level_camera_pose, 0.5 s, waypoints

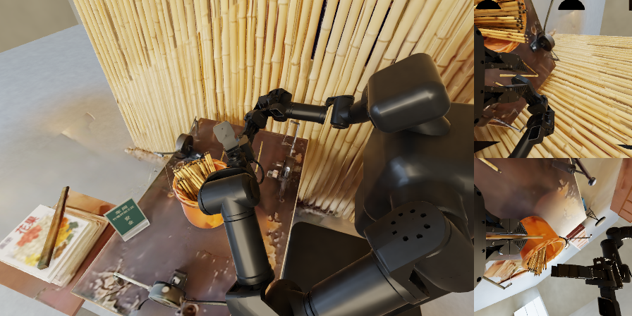R 14 658 683, -46 43 -77, -70 -71 2, 8. L -5 554 614, -10 48 87, 90 -32 28, 28. Camera 840, 0 72 69, 100 0 0
R504664421454543423430429502008 L499638403490548587590468528028

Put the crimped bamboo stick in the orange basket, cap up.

R515654404441552438457415470000 L506632409518554582590458507030
